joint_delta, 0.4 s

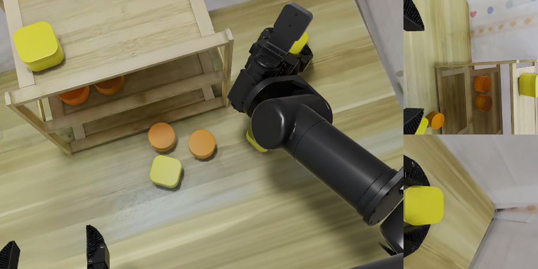R joints -15 -5 25 -59 -53 -8 -63, 471 -287 26, 41 -58 -71, -82 -57 0, 54. L joints 59 12 5 -144 8 26 -3, 263 225 216, 80 -14 -58, -17 -99 1, 105. Camera 160 28 979, 20 -8 -98, -37 -93 0

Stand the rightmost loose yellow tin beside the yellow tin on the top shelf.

R533415545329437537402459
